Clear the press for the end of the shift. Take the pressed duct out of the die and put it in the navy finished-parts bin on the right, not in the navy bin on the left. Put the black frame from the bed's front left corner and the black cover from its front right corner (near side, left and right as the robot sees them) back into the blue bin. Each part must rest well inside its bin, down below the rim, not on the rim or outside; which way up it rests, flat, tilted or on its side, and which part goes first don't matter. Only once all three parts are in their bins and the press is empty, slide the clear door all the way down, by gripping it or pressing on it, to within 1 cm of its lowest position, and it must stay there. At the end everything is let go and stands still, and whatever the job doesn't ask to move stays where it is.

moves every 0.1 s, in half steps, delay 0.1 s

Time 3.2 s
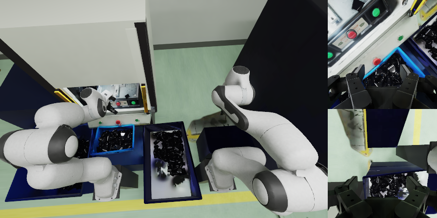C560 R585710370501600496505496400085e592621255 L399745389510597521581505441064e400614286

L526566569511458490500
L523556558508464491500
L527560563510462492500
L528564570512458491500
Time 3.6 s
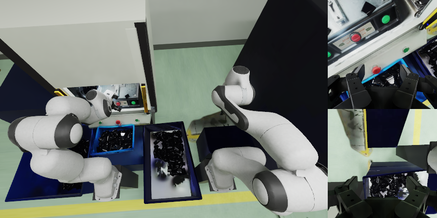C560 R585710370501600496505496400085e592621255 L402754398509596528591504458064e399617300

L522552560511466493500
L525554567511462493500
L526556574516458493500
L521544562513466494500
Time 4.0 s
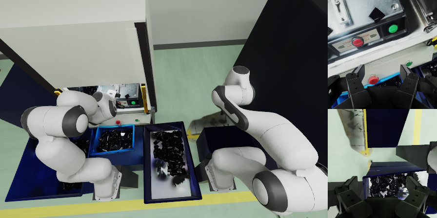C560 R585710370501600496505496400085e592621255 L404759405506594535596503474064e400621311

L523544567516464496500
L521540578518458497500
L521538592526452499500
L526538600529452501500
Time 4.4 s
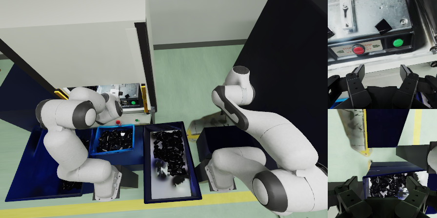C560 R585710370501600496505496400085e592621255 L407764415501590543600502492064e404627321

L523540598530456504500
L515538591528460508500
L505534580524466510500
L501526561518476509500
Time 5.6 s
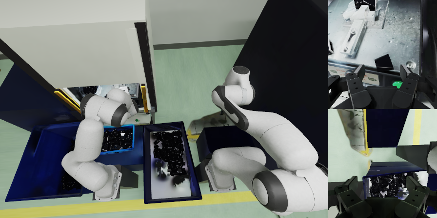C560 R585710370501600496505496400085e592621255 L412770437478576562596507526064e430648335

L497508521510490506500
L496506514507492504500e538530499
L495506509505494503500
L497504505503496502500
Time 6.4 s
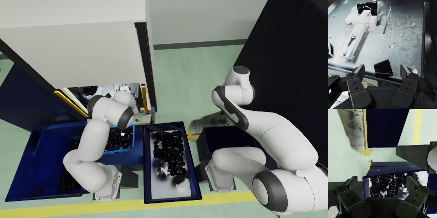C560 R585710370501600496505496400085e592621255 L412770440474572564595508530064e435652335

hold
hold
hold
hold
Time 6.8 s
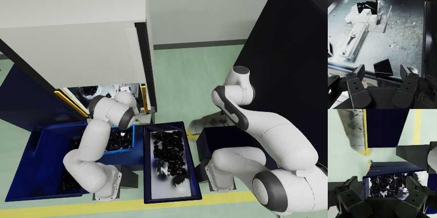C560 R585710370501600496505496400085e592621255 L412771441473572564595508530064e436654336

hold
L498508508
L496516514500498500500
L494524517
L493528519500496500500
L496524514
L496522514
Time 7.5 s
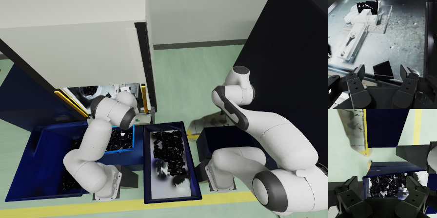C560 R585710370501600496505496400085e592621255 L411774443472572564595509531064e437656337

L497520512
L497520512
L496522511
L495518509
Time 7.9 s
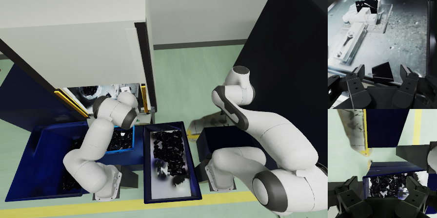C560 R585710370501600496505496400085e592621255 L411776444472571564595509531064e438659338

L494514506e506510501
L495510504e504506500
L498506503
L500506500
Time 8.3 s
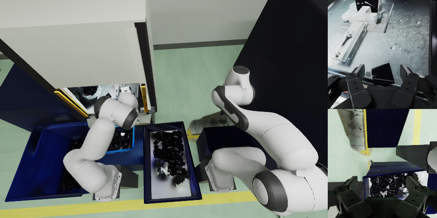C560 R585710370501600496505496400085e592621255 L410777445471571564594509532064e438661339

L503506499
L503506499
hold
hold
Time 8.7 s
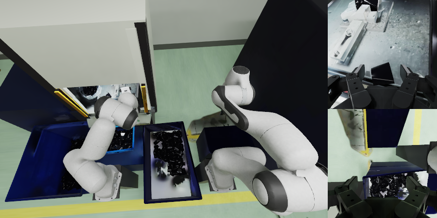C560 R585710370501600496505496400085e592621255 L410777445472572564594508532064e438661339

hold
hold
hold
L500502500
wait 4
L500500500501500498462
L500500500501500498462
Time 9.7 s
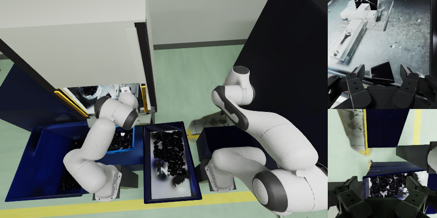C560 R585710370501600496505496400085e592621255 L410778445472572563594508532061e439661339

L498500499500500500465
L495502497500500500475
L493504496500498500485
L493504496500498500489
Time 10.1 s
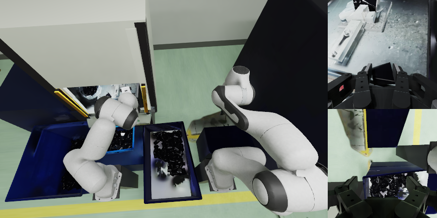C560 R585710370501600496505496400085e592621255 L411777446473572564595508532037e438661339

L496504495500500500489
L498504496500500500489
L500504496
L500504496
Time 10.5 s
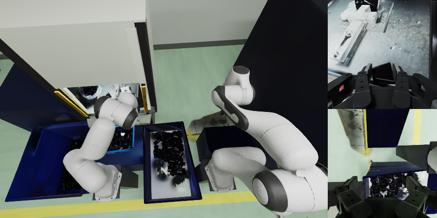C560 R585710370501600496505496400085e592621255 L410777446472572564594508532037e438661339

L500504496
L500504496
L500504496
L500504496
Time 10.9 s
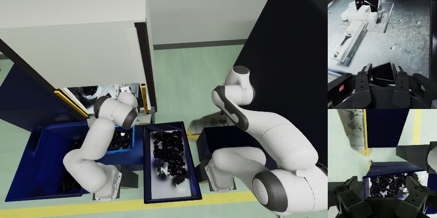C560 R585710370501600496505496400085e592621255 L410777446472571564594507533037e438661339

L500504496
L500504496
L500504496
L500504496
L500504496
L500504496
L500504496
L500504496
L500504496
L500504496
L500504496
L501484494
L501464491
L500460461489498496490
L499456432482496491490
L502454419481496489490
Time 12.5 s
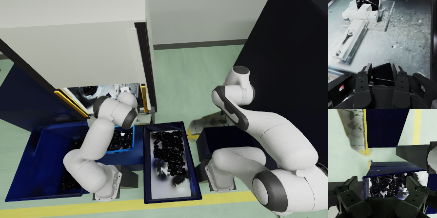C560 R585710370501600496505496400085e592621255 L409777442472574561594508533037e437658337

L505458407479496485490
L503466399477494484490
L499474392475494483490
L501474412480496486490
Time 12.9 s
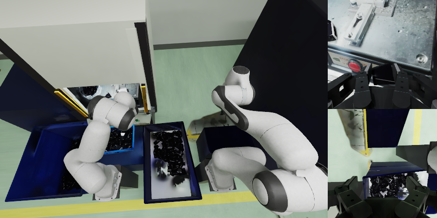C560 R585710370501600496505496400085e592621255 L409776430476582552594506535037e436649332

L501480412480496486490
L501484409480494483490
L500488402478494482490
L503484422483494485490
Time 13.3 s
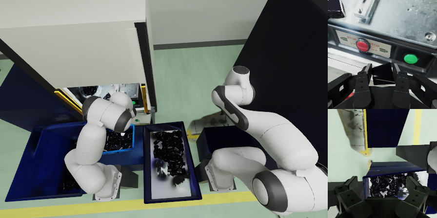C560 R585710370501600496505496400085e592621255 L408777418479588543593504536037e435643328

L504488420483494485490
L503492418481494484490
L504500409478492482490
L504494428483494485490
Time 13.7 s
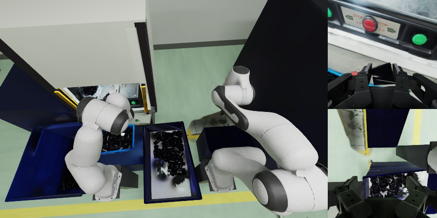C560 R585710370501600496505496400085e592621255 L407780406483593533593503538037e433638324

L504496428483492485490
L506502424484492484490
L504508416483490482490
L505504433486492485490
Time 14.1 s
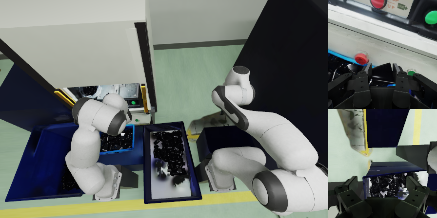C560 R585710370501600496505496400085e592621255 L406784392488597521591503541037e431635321

L505508433486492485490
L506510431484494484490
L506516424483492482490
L506510440486494485490
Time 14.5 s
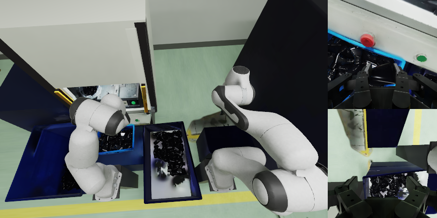C560 R585710370501600496505496400085e592621255 L405788382491599512590503543037e429634321

L506512440486494485490
L508516437484494484490
L508520428483492482490
L505514445488494486490
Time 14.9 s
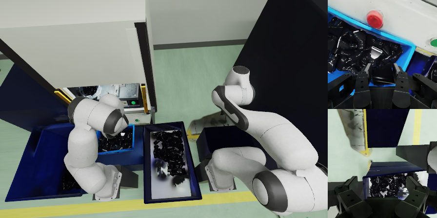C560 R585710370501600496505496400085e592621255 L404793368497600499589503546037e427634323

L504522446488494486490
L504532446488494486490
L503542441486494485490
L501536459490494489490
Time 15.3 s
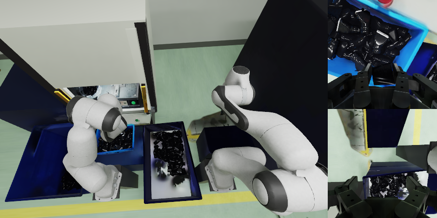C560 R585710370501600496505496400085e592621255 L404798358503600491588502548037e425636325

L501550471491496492490
L503564479493496491490
L505576484495496492490e495566567
L504590498497496493490e497582575
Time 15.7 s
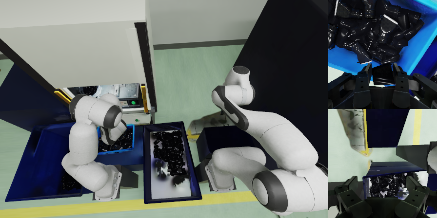C560 R585710370501600496505496400085e592621255 L404805349507599485587502549037e424641331

L502592513
L499586525
L499578529
L498554531505500503490
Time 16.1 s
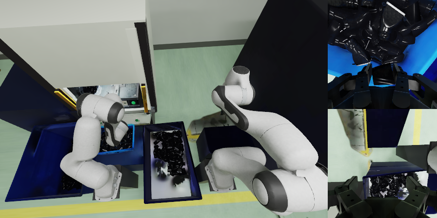C560 R585710370501600496505496400085e592621255 L405817347510598482586501550037e424650340

L496544530507500504490
L496536530507500504490
L496532530508500502490
L496530530508500502490
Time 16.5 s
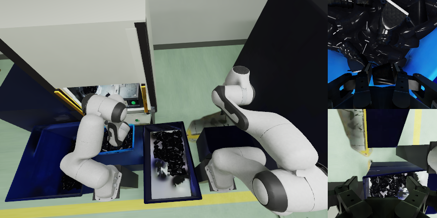C560 R585710370501600496505496400085e592621255 L405822347510598481587501550037e425657343

L494528529508498502490
L494526529508498502490
L494526529507498504490
L494524529507500504490
